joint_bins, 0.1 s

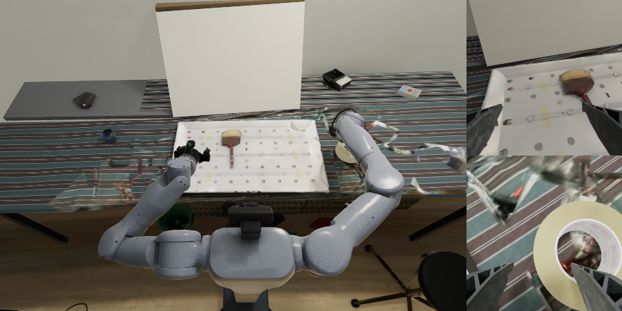R joints 6 -38 -25 -59 147 34 -47, 582 -466 85, 36 -25 -90, -57 -82 0, 55. L joints 74 -33 -77 -135 -103 49 63, 459 205 206, 82 -9 -56, -12 -99 -3, 78. Camera -164 27 1131, 54 2 -84, 0 -100 -3

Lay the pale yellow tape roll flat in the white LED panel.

128 128 128 127 128 128 128 179 128 128 128 128 128 128 128 255
